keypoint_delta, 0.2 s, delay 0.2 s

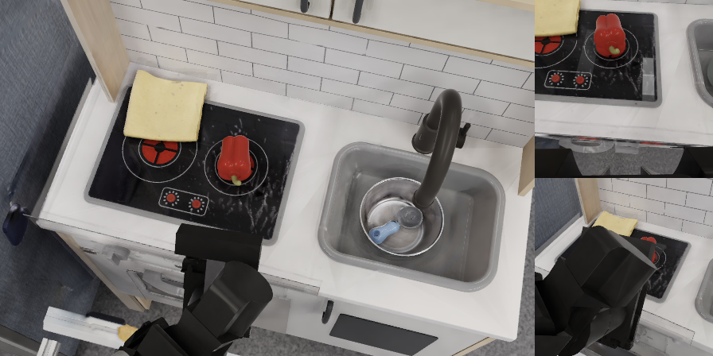R -54 853 185, 11 72 68, 99 0 -16, 33. Camera 937, 0 93 38, 100 0 0

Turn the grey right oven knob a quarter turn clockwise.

R494539493489495504481501508
